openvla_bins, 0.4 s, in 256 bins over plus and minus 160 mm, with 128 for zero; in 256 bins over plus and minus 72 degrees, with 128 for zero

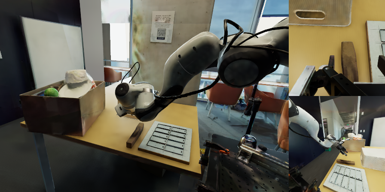R -40 123 912, 17 44 88, 96 14 -25, 75. Camera 559, 5 -95 -32

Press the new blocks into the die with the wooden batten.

127 129 128 128 128 129 217
